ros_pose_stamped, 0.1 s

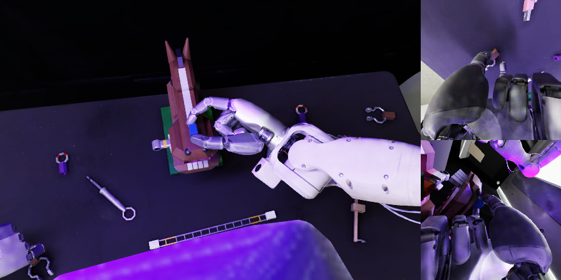R 452 5 245, -7 99 -13, -99 -6 12, 20, tips -46 -78 193, -45 -110 198, -27 -77 97, -7 -80 92, 12 -87 82. L 312 388 42, 21 16 -96, 60 -80 0, 29, tips -47 73 189, -45 115 195, -27 81 96, -7 82 90, 12 88 79. Camera 173 13 798, 42 -6 -91, -13 -99 0
right_pose: {position: {x: 0.4522, y: 0.0050, z: 0.2455}, orientation: {x: -0.520, y: 0.544, z: 0.507, w: 0.419}}
right_gripper: {position: 0.0204}
right_thumb: {thumb_x: -0.0462, thumb_y: -0.0776, thumb_z: 0.1932}
right_index: {index_x: -0.0448, index_y: -0.1102, index_z: 0.1984}
right_middle: {middle_x: -0.0274, middle_y: -0.0771, middle_z: 0.0971}
right_ring: {ring_x: -0.0072, ring_y: -0.0797, ring_z: 0.0922}
right_little: {little_x: 0.0119, little_y: -0.0868, little_z: 0.0818}
left_pose: {position: {x: 0.3116, y: 0.3878, z: 0.0421}, orientation: {x: -0.940, y: -0.312, z: -0.128, w: 0.043}}
left_gripper: {position: 0.0293}
left_thumb: {thumb_x: -0.0475, thumb_y: 0.0725, thumb_z: 0.1892}
left_index: {index_x: -0.0454, index_y: 0.1150, index_z: 0.1947}
left_middle: {middle_x: -0.0267, middle_y: 0.0808, middle_z: 0.0962}
left_ring: {ring_x: -0.0071, ring_y: 0.0820, ring_z: 0.0895}
left_little: {little_x: 0.0121, little_y: 0.0882, little_z: 0.0790}

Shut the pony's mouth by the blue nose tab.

right_pose: {position: {x: 0.4504, y: 0.0037, z: 0.2384}, orientation: {x: -0.529, y: 0.539, z: 0.497, w: 0.427}}
right_gripper: {position: 0.0185}
right_thumb: {thumb_x: -0.0464, thumb_y: -0.0773, thumb_z: 0.1934}
right_index: {index_x: -0.0449, index_y: -0.1106, index_z: 0.1986}
left_pose: {position: {x: 0.3115, y: 0.3876, z: 0.0421}, orientation: {x: -0.940, y: -0.312, z: -0.128, w: 0.043}}
left_gripper: {position: 0.0315}
left_thumb: {thumb_x: -0.0476, thumb_y: 0.0729, thumb_z: 0.1890}
left_middle: {middle_x: -0.0266, middle_y: 0.0808, middle_z: 0.0963}
